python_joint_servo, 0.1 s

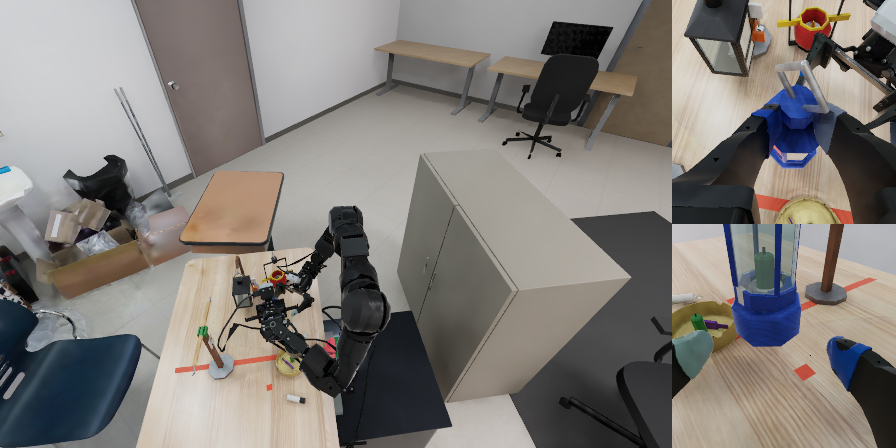R joints 8 36 -53 44 12 21 76, 232 -132 96, 58 81 -9, 81 -58 0, 83. L joints -24 -17 41 96 -35 -37 44, 264 -83 210, 14 -83 -54, -99 -17 0, 22. Camera 123 560 1116, -10 -74 -66, -99 13 0
right.servo_j([0.133, 0.631, -0.917, 0.759, 0.202, 0.367, 1.326])
right.gripper.move(0.083)
left.servo_j([-0.421, -0.295, 0.709, 1.677, -0.606, -0.648, 0.769])
left.gripper.move(0.022)

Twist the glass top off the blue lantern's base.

right.gripper.move(0.084)
left.servo_j([-0.419, -0.296, 0.708, 1.684, -0.601, -0.647, 0.758])
left.gripper.move(0.009)
